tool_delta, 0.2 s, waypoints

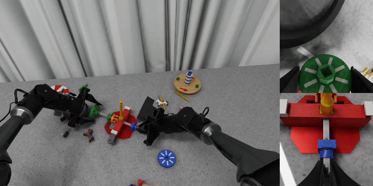R 5 628 382, -63 73 26, 37 -2 93, 8. L -174 614 449, 59 76 27, 35 -54 76, 60. Camera 654, 0 75 66, 100 0 0

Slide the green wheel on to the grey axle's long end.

R500500500500500500492 L489501507500500499459
